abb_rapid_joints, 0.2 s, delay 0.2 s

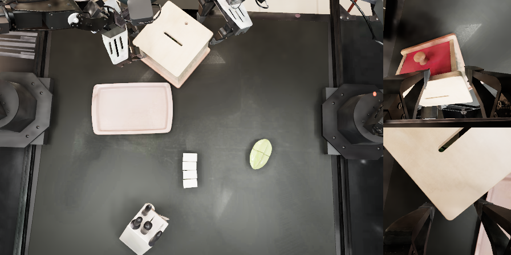R joints 31 -3 38 -15 31 25, -168 -126 97, -12 44 -89, 96 28 1, 52. L joints -39 22 3 32 63 94, -213 44 101, 27 -38 -89, 83 56 1, 53. Camera 130 13 766, -14 0 -99, -3 100 1
T_ROB_R: MoveAbsJ [30.9,-2.5,37.7,-15.3,31.2,25.3], vmax, fine, tool0;
T_ROB_R: g_MoveTo 52.3;
T_ROB_L: MoveAbsJ [-39.3,21.9,3.3,31.7,62.6,94.3], vmax, fine, tool0;
T_ROB_L: g_MoveTo 52.6;

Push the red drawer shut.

T_ROB_R: MoveAbsJ [29.6,-3.3,37.7,-14.8,30.4,24.8], vmax, fine, tool0;
T_ROB_R: g_MoveTo 52.6;
T_ROB_L: MoveAbsJ [-39.9,21.8,3.1,31.9,62.5,93.6], vmax, fine, tool0;
